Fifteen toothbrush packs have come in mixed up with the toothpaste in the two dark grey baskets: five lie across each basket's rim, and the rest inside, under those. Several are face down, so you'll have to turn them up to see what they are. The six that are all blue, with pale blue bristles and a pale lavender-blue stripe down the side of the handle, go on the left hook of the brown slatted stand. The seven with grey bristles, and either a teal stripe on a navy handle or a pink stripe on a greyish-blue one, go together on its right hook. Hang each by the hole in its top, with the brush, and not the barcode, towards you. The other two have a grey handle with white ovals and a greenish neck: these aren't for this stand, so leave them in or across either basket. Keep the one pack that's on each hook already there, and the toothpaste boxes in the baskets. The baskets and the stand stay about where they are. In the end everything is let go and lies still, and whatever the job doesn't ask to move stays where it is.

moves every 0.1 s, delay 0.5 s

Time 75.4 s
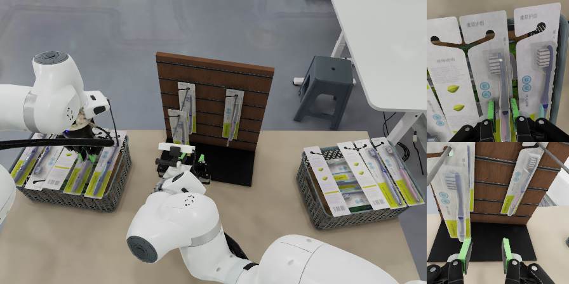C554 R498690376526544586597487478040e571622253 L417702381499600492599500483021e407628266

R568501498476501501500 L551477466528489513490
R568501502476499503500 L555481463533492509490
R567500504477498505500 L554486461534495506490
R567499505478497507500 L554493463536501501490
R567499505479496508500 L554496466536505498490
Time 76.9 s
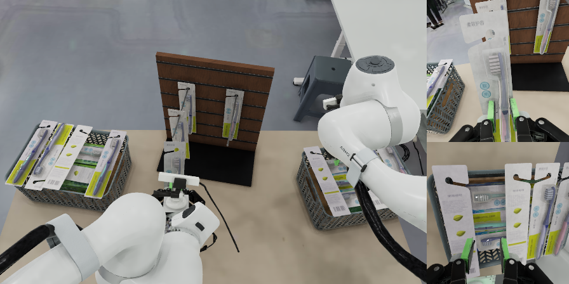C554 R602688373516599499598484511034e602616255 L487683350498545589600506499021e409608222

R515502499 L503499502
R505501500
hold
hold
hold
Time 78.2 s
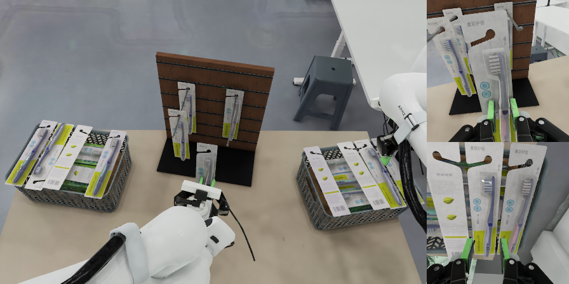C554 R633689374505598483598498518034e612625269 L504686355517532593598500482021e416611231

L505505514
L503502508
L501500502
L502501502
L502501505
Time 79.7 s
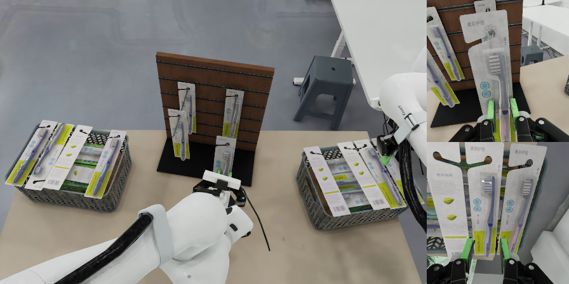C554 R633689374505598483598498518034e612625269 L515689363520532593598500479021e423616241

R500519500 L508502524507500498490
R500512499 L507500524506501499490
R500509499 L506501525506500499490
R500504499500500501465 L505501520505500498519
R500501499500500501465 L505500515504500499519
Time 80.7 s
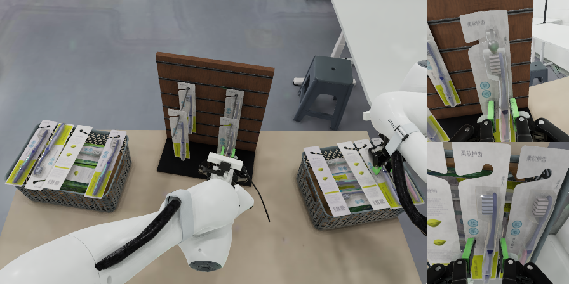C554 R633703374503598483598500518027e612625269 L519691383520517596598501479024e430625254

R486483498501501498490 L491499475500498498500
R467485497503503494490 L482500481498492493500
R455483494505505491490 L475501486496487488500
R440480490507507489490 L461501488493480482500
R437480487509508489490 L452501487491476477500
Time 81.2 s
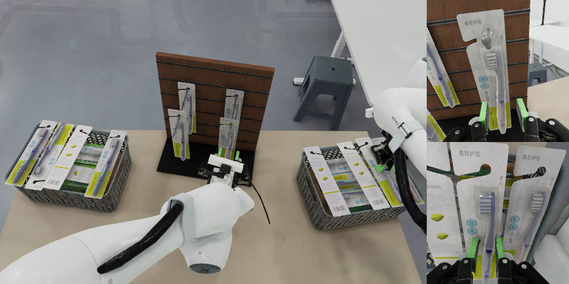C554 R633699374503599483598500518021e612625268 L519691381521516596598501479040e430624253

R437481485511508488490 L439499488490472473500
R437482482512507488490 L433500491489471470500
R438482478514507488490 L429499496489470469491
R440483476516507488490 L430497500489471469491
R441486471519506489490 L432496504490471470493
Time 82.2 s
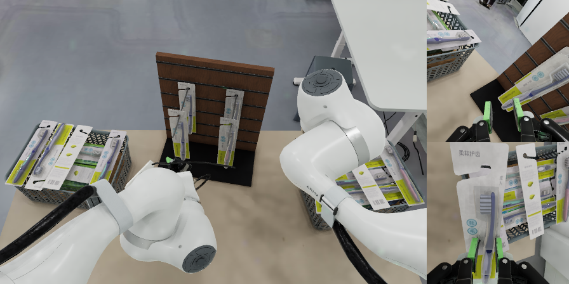C554 R577679360533593513594468490021e596610241 L471690370471545584554435554030e416613238

R433504494522497500490 L440495517491466474500
R432506500521496501490 L441497518492466474500
R431507509519496502490 L442499517493466474500
R431507513518495503490 L443500516494466473500
R432506521518495503490 L450503513494471475500
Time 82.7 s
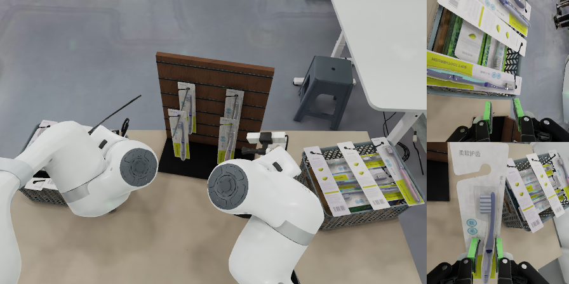C554 R543677345541577548591469472021e593607226 L435687376461575554477435573030e409612237

R433508524519494503490 L456504512495475477500
R440510531518493504490 L467505508496482481500
R446511536517493505490 L472505506497487484500
R467511538514494504490 L483505503498492490500
R481512535511495502490 L489505502498496495500e503505508
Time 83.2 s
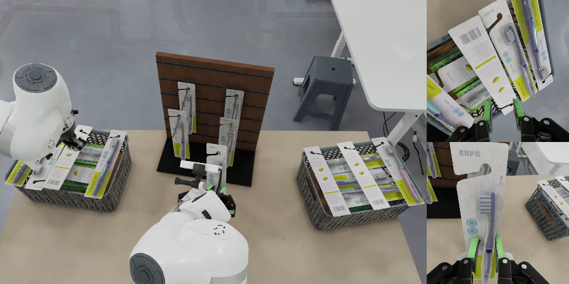C554 R507680346532557575595484472021e583611234 L402686384479595525414470541030e403615248

R496508524505497501490 L499503501e508503504
R499503516 L503501500
R500499506
hold
hold
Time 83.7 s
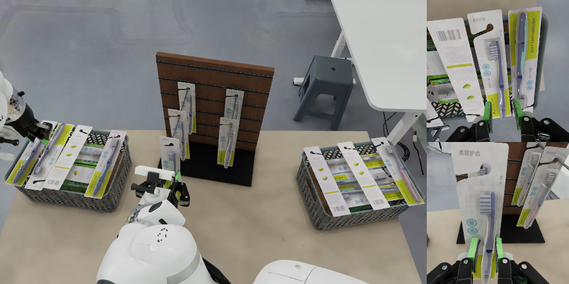C554 R481686361519536591598498480021e569622250 L385689387500598518401497515030e397620255

L502500498
hold
hold
hold
hold
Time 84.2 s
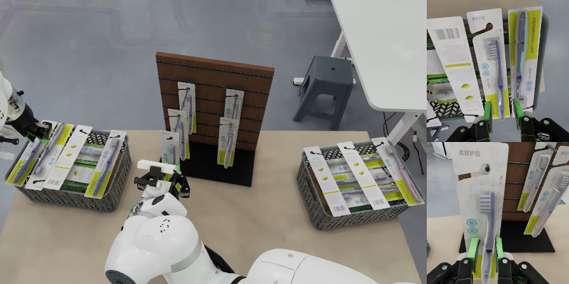C554 R480688367517533593598500482021e567624253 L385689387501599517401498515030e399620257

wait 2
R501500500501499500490
R502500501501498501490
R502501503
R502502505500498501490
R501503506
R501503507
R501504508
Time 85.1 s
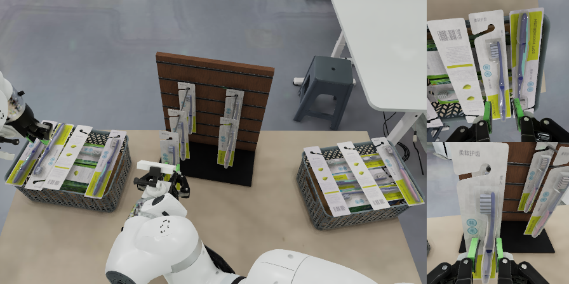C554 R480688367516533593598500483021e567624253 L385689387501599517401498515030e399620256

R500505509 Le508501501
R501505511 L500506501e509501501
R501503512 L501512501
R502501516 L499522502500500499500
R502502519502500499490 L498526501
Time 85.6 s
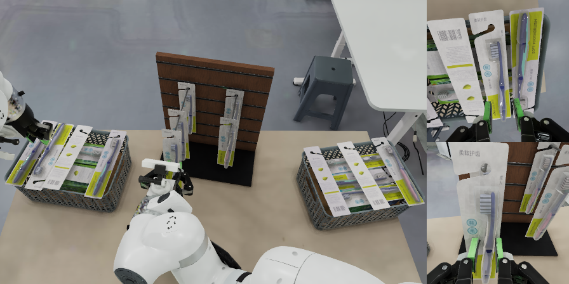C554 R481689369514533593599501485021e568624253 L385689387501599517401498515030e399620257

R503501524503500499490 L499524501
R503502525503499499490 L500519501
R504501527503499500490 L500511501
R505501527504500500490 L499509501e508502503
R502502521503500500519 L500505501500500499470e510502503
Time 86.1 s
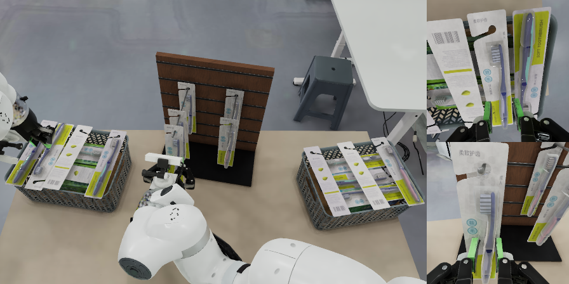C554 R482690375514532594599501485021e568626256 L386695387502599516401499515030e401621257

R500501516502500500519 L500502501500500500470
R500499508501500500519 L499499501500500500472
R500500503501500500513 L497499500500500500479
R497502492 L499491500500500500479
R496501485 L500484500500500500479
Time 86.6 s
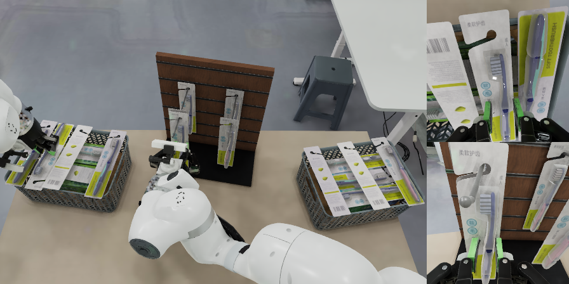C554 R485691388514527595599501485021e566631261 L386703387502599517401500515029e402621258

R498499478499500499500 L504480498501503503490
R501498475498501498500 L506482497502505506490e510494490
R516499476494502495500 L519483493505513512490e513489480
R528498476490504492500 L527481490507520517490
R548496476483505490500 L540479484509527523490
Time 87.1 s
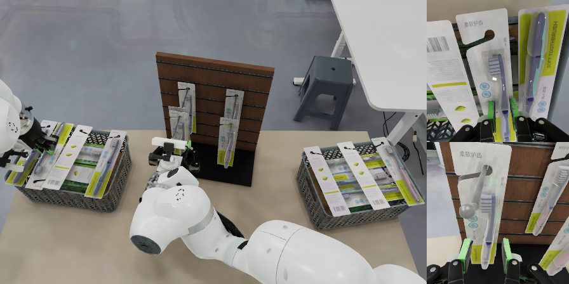C554 R484691389514525596599501485040e566632262 L386701387503598517401500515021e404621258

R559495475479505488500 L543478481510533526490
R568497478476505490500 L550481479511535527490
R568499483476505493500 L550484478511536527490
R569500491476504496495 L551488478510535527490
R568500495477503498495 L554491477510535528490
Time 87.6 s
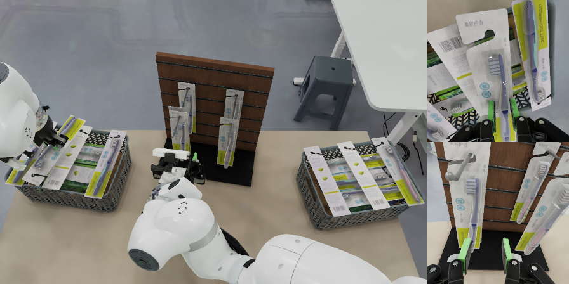C554 R492690378520534592598490482040e570624255 L396691385488596525410479539021e407617249

R569501500477502500500 L554497477510534529490
R568501503477502501500 L554501477511534530490
R567501507478501503500 L551505480510532531490
R566500509478500504500 L552507482509532531490
R565498509479500506500 L549507486508531532490
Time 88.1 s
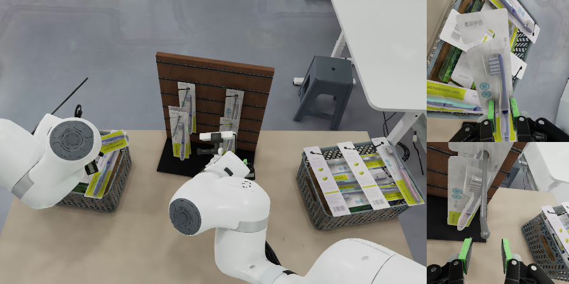C554 R528688370535563569593467483037e584613245 L424682375470578555473438573021e403609230

R565497510479500507500 L546506489509531533490
R565498508479498508500 L542505494509531533490
R566498506479498508500 L541505496508531532490
R565497502482498509500 L533503500506529528490
R565496500483497510500 L529502503506527525490
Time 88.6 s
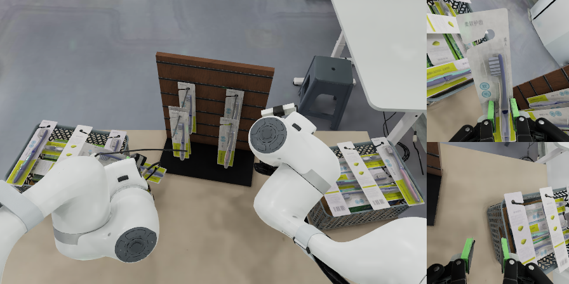C554 R565688374535586539593465494034e593611244 L453683365477551583556437554021e403608225

R566498497485496510500 L521501506505521519490
R567499497486496510500 L516502507503516514490
R564503497489497509500 L509503509502509508490
R564504498490497508500 L504503512501504502490
R554505499493497506500 L501503509
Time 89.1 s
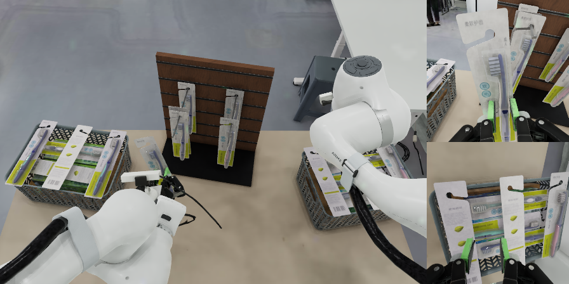C554 R601687377522597506597478506034e601616255 L475686362504534594598482502021e407609227

R543505501495498505500 L502501504
R525505501497498503500 L500498501
R516505501
R505503501
hold
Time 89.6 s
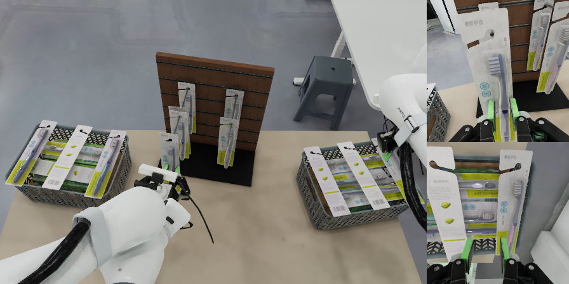C554 R636687376508599486599494515034e612625268 L481687365517532593598500482021e410610230

hold
hold
hold
hold
hold
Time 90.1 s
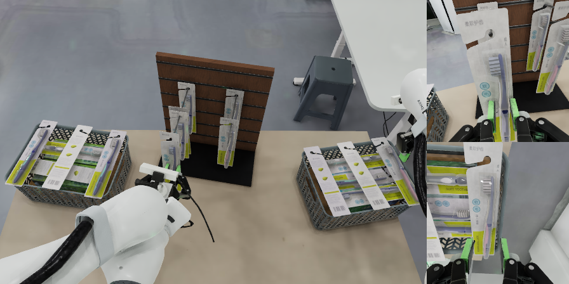C554 R647689377505598483599498517034e617631274 L481687366517532593598500482021e411610231

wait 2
L500501502500501501490
L500502504500502501490
R500506500 L500503507
R500512500 L501503508
R501522500500500501500 L502503507
R501526500 L502503507
R501523500 L501504508
R499518500 L502505509
R499511499 L503505510
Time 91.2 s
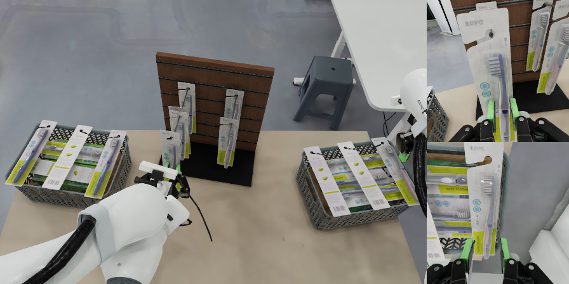C554 R647691376504598482599499517034e617631274 L481688368519532593598501480021e411610232

R500508499 L503504511
R500504499501501500465 L503502516
R500501500501501500465 L504501520502500499490
R500499499501500500468 L506501524
R500499499500500500477 L507503525503501499490
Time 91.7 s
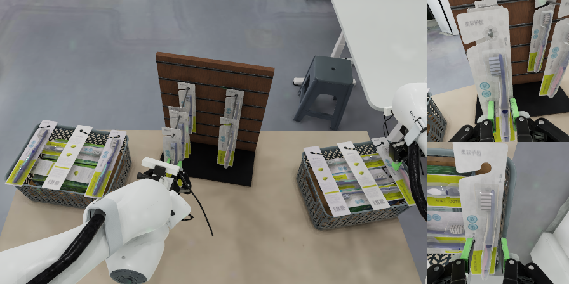C554 R647702377503598482598500517034e618631274 L482689371519532593598501480021e414612235

R500493499500500500479 L506502525503500499490
R500486500500500500479 L505502525503500499490
R494480498501501499479 L505501519502500500519
R488480495 L505500515502501500519
R470479490502504497490 L502501507501500500519
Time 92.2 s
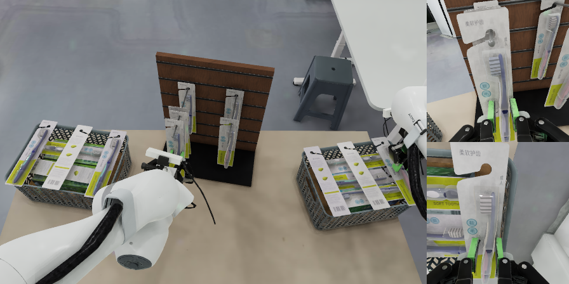C554 R647703377503598483599500517021e618630273 L483690380519530594598500480021e419615240

R458477487503507495490 L501501503500500500513
R444476487506508493490 L499501493
R440478488508509492490 L497501486
R438482491510509491490 L494500478499499500500
R438484492511509491490 L492499476499497501500
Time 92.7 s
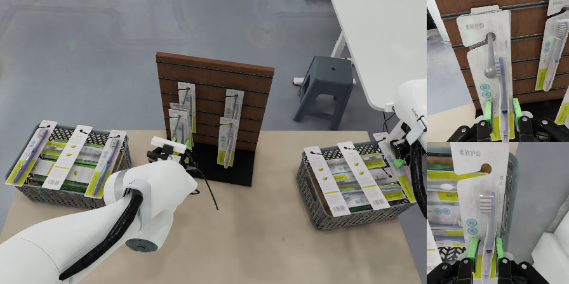C554 R643695375503599484599499515021e616627270 L485690390519525595598501480032e424618246

R437487495514508490490 L486499480495492504500
R437489496515508489490 L482499485491488507500
R436493497518507489490 L478498489488486509500
R435495497520506489490 L477498489487485510500
R437499492524503489490 L472501490484485510500
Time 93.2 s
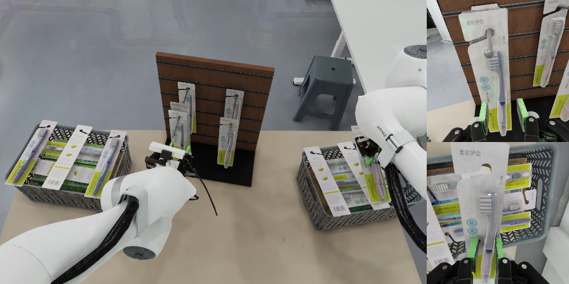C554 R613683370514599496599486499021e605615254 L484691385519526595598501480040e422616243

R438500487526502489490 L471500491482485510500
R440502477528500491490 L464499496478486509495
R443502472529498492490 L462500498475487509495
R444504469530495495490 L462499504470491507500
R444504469529493497490 L464499507468493505500
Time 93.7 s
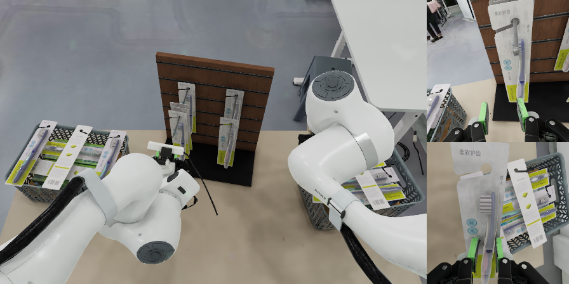C554 R578678367532592524594473480021e597609239 L474689378495543590599511501040e417613237

R444507481527492501490 L468497507464498499500
R443508492525491503490 L472495503462501494500
R448514509521490506490 L472496502463506487500
R452516519517491507490 L471499503465508484500e495526549
R466513525512493507490 L475505506474509484500e490526547
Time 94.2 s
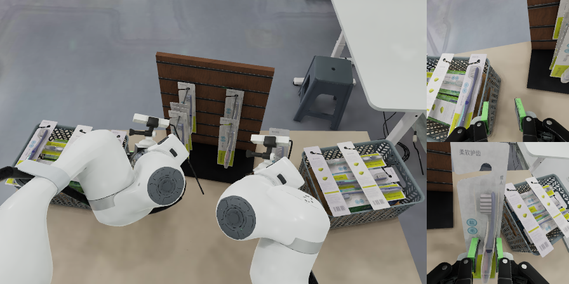C554 R546679353539564567592476470021e594606224 L454689376469574560595529513035e416613239

R474511524508495505490 L479505506480508486500
R490506518504497502490 L490504502488505491500
R497505513 L494503500493503495500
R501501507 L499501501498502498500
R499500502
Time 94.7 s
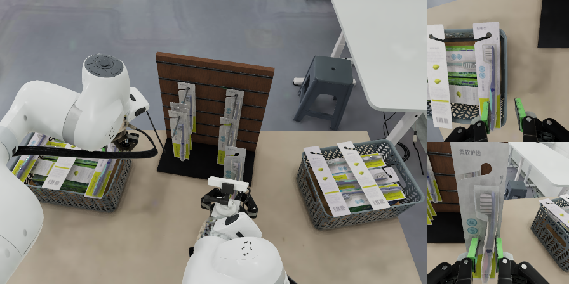C554 R519685353522537590598495478021e589608227 L437688377487599507599513492035e417621255

L502501499
L501502499
hold
hold
hold
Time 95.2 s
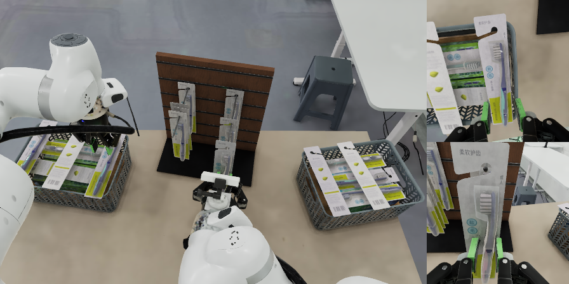C554 R515687360518533593598500481021e586610236 L431689379498600492599500485035e414629266

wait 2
R501501502
R501502504
R501503506
R500503507
R500503507
R500503507
R501504508
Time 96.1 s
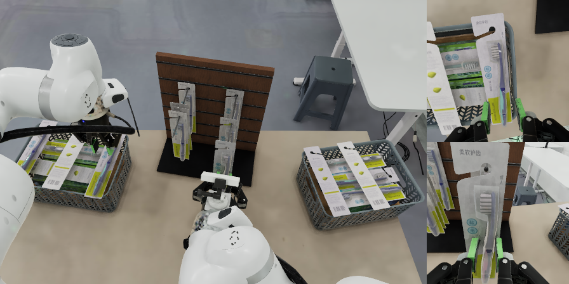C554 R515687360517533593598500482021e586610236 L431689378499600492599500484035e414629266

R501505510
R502504511
R501503512
R502501517 L500505500
R503502521502500500490 L500511500
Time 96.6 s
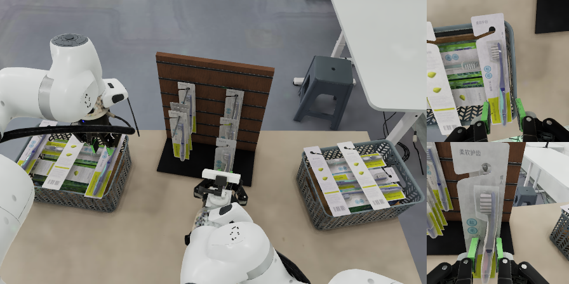C554 R516689363517533593598500482021e586611238 L431689378499600492599500484035e414629266

R504502525503500500490 L501521501
R504502525503500500490 L501526501
R504500525503500499490 L501524500
R504500525503500499490 L500518500
R503502520502500500519 L500510500
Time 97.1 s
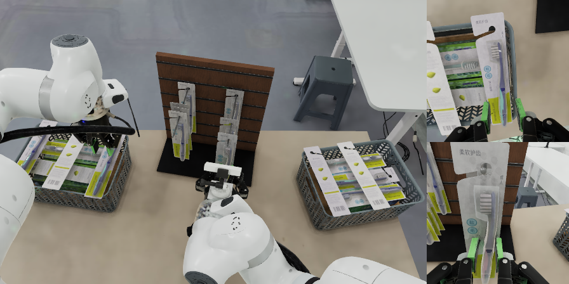C554 R517690369517532593598500482021e585612242 L431691378499600491599500484035e414629266

R502501516502500500519 L500508500
R500500508501500500519 L501504500500499500465
R500500503500500500513 L501501500500499500465
R498500493 L500499500500499500467
R497500485 L500499500500500500477
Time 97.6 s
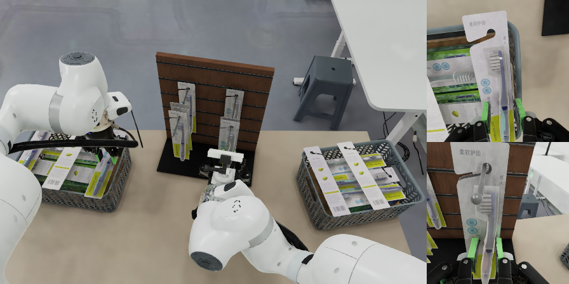C554 R519691382518527595598500482021e584616250 L431702379499600491599500484035e414629266

R498500477499500499500 L500492500500500500479
R500500475497501499500 L500485500500500500479
R510500476489502498500 L503479498503498502479
R518499478483503496500 L507479496505496503490
R532496477475503495500 L519477488512493507490
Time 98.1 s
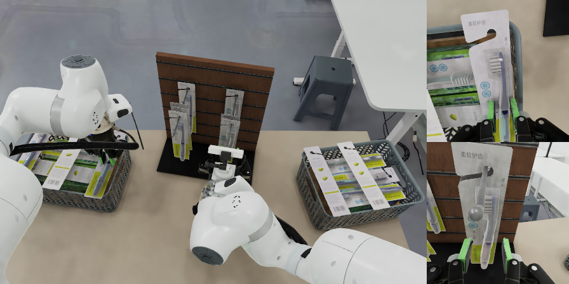C554 R519691383517526595598500482040e584616251 L432703379499600491599500485021e414629266

R540499474470503494500 L527475483516490509490
R549499474468503494522 L539471472523489511490
R554498476469502495522 L542470466526488511490
R560500482468501498520 L545474460529491509490
R564497486467500500511 L544479457529493506490
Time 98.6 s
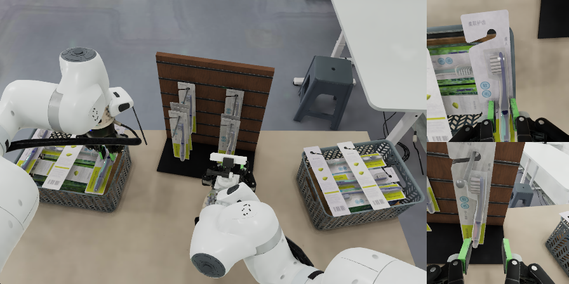C554 R524691371521541589598492481040e587612242 L434695378496600497599503490021e415626261

R563496486466496505500 L545488459531498502490
R558496484466493511500 L547494461531501501490
R554498483469491515500 L554503472530507497490
R553500484472491516500 L558507484529511495490
R540504489479492514500 L561513499527516492490
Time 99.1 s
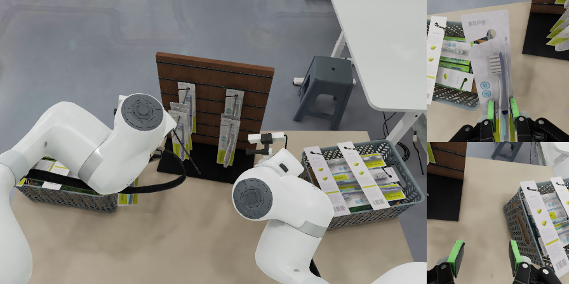C554 R553690361530579554595473487061e594607230 L457679363476590536597520514021e414612237

R531504494484493512500 L563515505524518492490
R517503496491495508500 L560515511519518493490
R511502497494497505500 L552513513515516495490
R503502499498499502500 L539510512510512496490
R499501500 L530508510507509497490
